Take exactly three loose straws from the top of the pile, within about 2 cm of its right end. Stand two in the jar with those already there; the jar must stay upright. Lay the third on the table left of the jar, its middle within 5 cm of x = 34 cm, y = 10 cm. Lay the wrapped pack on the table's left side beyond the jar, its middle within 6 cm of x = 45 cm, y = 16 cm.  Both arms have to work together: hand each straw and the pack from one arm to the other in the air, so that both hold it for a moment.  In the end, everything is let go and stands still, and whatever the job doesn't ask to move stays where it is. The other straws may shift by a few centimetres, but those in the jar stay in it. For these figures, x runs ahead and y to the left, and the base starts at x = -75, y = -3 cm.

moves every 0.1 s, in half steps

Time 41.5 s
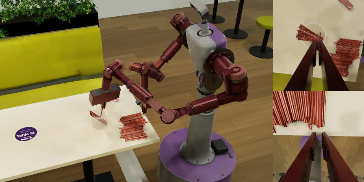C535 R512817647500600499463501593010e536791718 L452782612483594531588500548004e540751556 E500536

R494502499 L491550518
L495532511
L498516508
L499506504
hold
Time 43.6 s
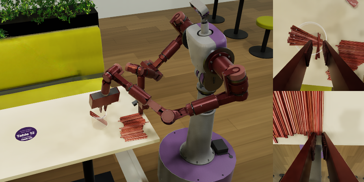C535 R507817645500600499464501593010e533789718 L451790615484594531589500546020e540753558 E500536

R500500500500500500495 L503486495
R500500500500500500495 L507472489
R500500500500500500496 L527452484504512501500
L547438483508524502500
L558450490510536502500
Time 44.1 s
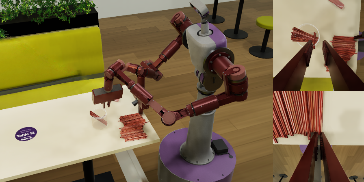C535 R507817645500600499464501593003e533789718 L459779613487592537594499534020e541752553 E500536

L565470497512544503500
R500500500500500500508 L567476502512544503500
L567476502512544501500
L553480503510536500500
L537486501508526502500
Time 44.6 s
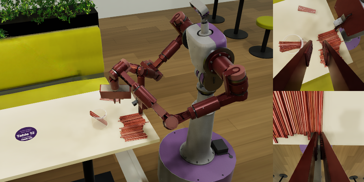C535 R507817645500600499464501593003e533789718 L474772613502588548600500497020e543754548 E500536

L523492499504514501500
L512498501502506500500
L506500501
hold
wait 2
R500482500 L503502503
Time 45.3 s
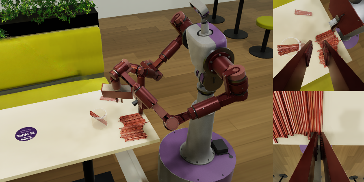C535 R507817646500600499464501593003e532789718 L477771613504587549600501491020e544755547 E500536

R500464500 L507504506
R489454512495480505500 L513510514
R477450525490460508500 L520516519
R471458532487452509500 L521518522
R469470534487450511500 L521516522
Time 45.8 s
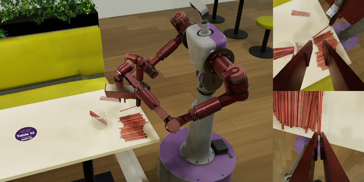C535 R503806649496600493441504581003e526787722 L481773616504587549600501491020e546758547 E500536

R469474536487450511500 L521516524
R469472536487450511500 L521516524
R471472534487450511500e485506552 L517516525
R471474534485450509500e490506549 L512516528
R471472534485450509500 L509514531
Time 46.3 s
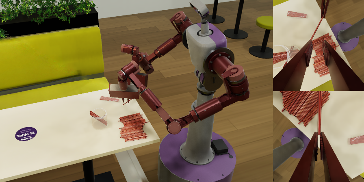C535 R495798658494597476409504542003e519787737 L486777623504587549600501492020e548763549 E500536

R471472536487450511500 L506514532
R476480529490462508500 L504510526
R483486520493472504500 L502508519
R488492514495484503500e504504509 L499506512
R494496507498492501500e509508496 L501504506
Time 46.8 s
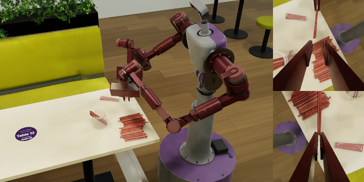C535 R488792664497594465400500509003e516786748 L486780629504587549600501491020e548764552 E500536

hold
hold
hold
hold
L501502506500500498495
L499504512500500498495
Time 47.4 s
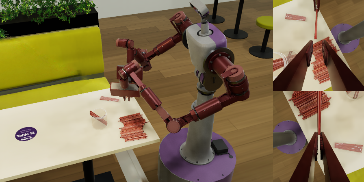C535 R488792664497594465400500508003e516786748 L487780630504587549600500491018e547764553 E500536

L498508524500500500495
L498512534500500500495
L499512529500500500495
L501508523500500500495
L501506515500500500495
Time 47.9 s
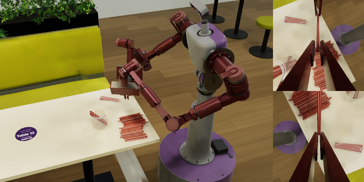C535 R488792664497594465400500508003e516786748 L486782637504587550600501491008e547765557 E500536

L501504506500500500495
L500502502500500500495
hold
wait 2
L500500500500500500508
hold
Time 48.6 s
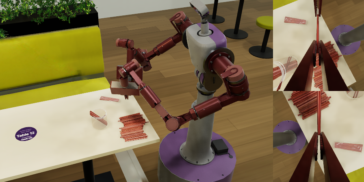C535 R488792665497594466400499508003e516786748 L486782637504587550600501491004e547765557 E500536

hold
hold
R500500500500500500540
R500500500500500500540
R500500500500502500532
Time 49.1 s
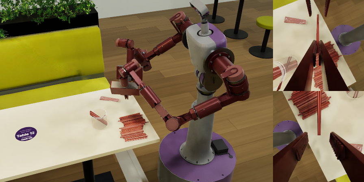C535 R488792665497594465400499508048e516786748 L486782637504587550600501491004e547765557 E500536

R500500500500502500513
hold
hold
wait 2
L500496484
L497490468
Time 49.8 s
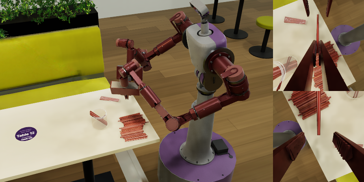C535 R488792665497594465400500509056e516787747 L486782636504587550600500491004e548766556 E500536

R497504503500508498500 L488486439504486501500
R493506504501516496500 L477486416509472504500
R481512510503534495500 L473494415511460505500
R471516516504550493500 L472500423513454505500
R471518518504552491500e521514481 L471502427513454507500
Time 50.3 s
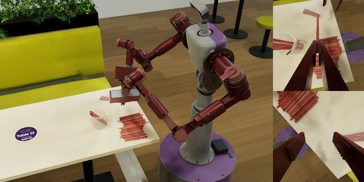C535 R485794667492595468406503533056e518788747 L480779618486582555598503519004e555771544 E500536

R470518520504552491500e520512476 L473504425513454505500
R471518518504554491500 L473504425513454505500
R471518518504554491500 L471504425513452505500
R471518518504554491500 L473504425513452507500
R471518518505554489500 L473504425513454507500
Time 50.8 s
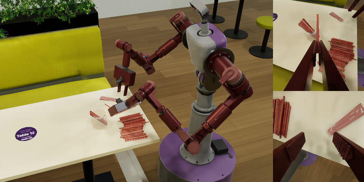C535 R476800673486597479440509580056e522790741 L471779596454572551576503565004e572783537 E500536

R471516518505552489500 L474518432511454505500
R471516518506552491500 L473532436509452504500
R471518518506554491500 L475572459504456499500e554550532
R473518518504554491500e512498466 L478606480501462496500e552552548
R473516518504554491500e513496464 L483618496499466496500
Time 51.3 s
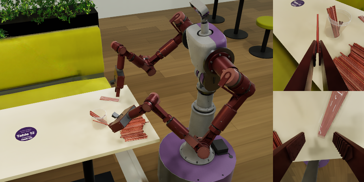C535 R468804678488599491489508599056e523789734 L464795583435569531543500590004e586794541 E500536

R471516516504554491500 L485618501498468493500
R476512513504540493500 L491596502497476495500
R483508510503530495500 L493568502499484496500
R490506506500518498500 L495542503499490498500
R495504503500508498500e510502484 L498522501
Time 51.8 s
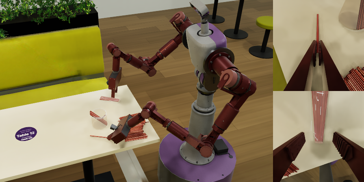C535 R464807681491600496519505598056e523787730 L461814583433572518526500597004e592800550 E500536

Re510500486 L500510500
L500504500
hold
hold
R502506500 L500502500500500498521
